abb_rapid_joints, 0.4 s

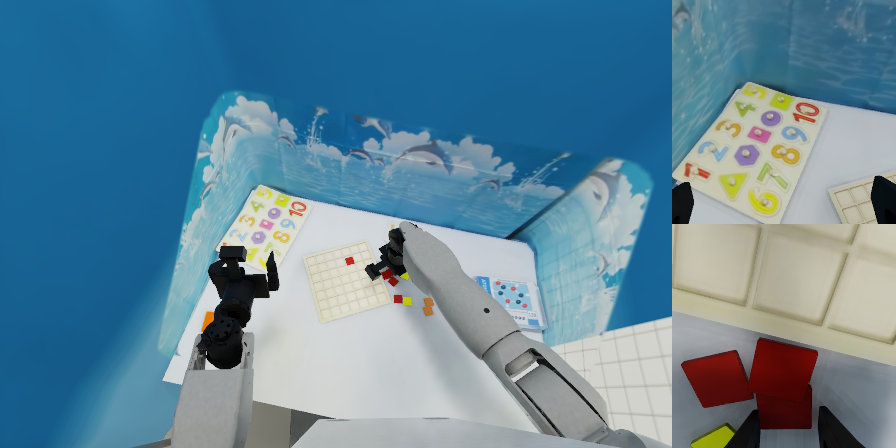R joints -15 -14 33 67 71 6 75, 515 -122 12, -2 -1 -100, 86 51 -3, 29. L joints -32 4 3 -125 4 27 1, 438 249 294, 92 0 -39, 0 -100 -1, 89. Torso joints -111. Base. Head 0 60. Camera 162 59 913, 50 0 -87, -2 -100 -1
T_ROB_R: MoveAbsJ [-15.0,-13.9,33.2,67.5,71.5,5.5,75.1], vmax, fine, tool0;
T_ROB_R: g_MoveTo 29.1;
T_ROB_L: MoveAbsJ [-31.7,3.7,2.9,-125.1,3.9,26.7,0.6], vmax, fine, tool0;
T_ROB_L: g_MoveTo 89.1;
Set_torso [-111.5];
Set_base [0.0,0.0,0.0];
Set_head [0.0,59.7];

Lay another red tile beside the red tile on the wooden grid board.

T_ROB_R: MoveAbsJ [-15.0,-13.9,33.3,67.4,71.5,5.5,74.6], vmax, fine, tool0;
T_ROB_R: g_MoveTo 28.2;
